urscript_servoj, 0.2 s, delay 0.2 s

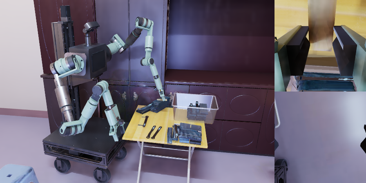R joints 116 -71 -63 -119 27 134 7, 407 -461 150, 28 1 -96, -2 -100 -1, 75. L joints -46 93 -128 115 78 34 52, 506 214 164, 32 12 -94, -27 96 3, 24. Camera 932 -1619 905, -32 88 -34, 94 34 0
servoj([2.0197, -1.2432, -1.1049, -2.0800, 0.4679, 2.3400, 0.1190]) # right
rq_move(0) # right
servoj([-0.8011, 1.6150, -2.2365, 2.0035, 1.3544, 0.5962, 0.9004]) # left
rq_move(174) # left

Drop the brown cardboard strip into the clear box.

servoj([-0.7491, 1.5415, -2.2416, 1.6718, 1.0285, 0.8659, 0.9034]) # left
rq_move(184) # left
